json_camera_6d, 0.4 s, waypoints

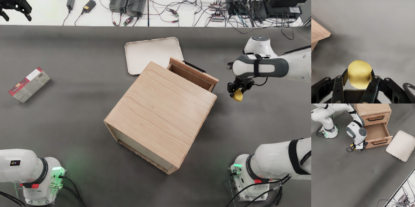R 459 -51 1048, 4 65 76, 98 -16 9, 53. Camera 1044, 2 -39 -92
{"arm": {"position": [0.459, -0.051, 1.048], "rotation": [-0.183, -0.744, 0.643, 0.982, -0.164, 0.090], "gripper": 0.053}}

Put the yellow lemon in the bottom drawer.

{"arm": {"position": [0.368, -0.117, 0.953], "rotation": [0.105, -0.745, 0.659, 0.993, 0.116, -0.027], "gripper": 0.013}}
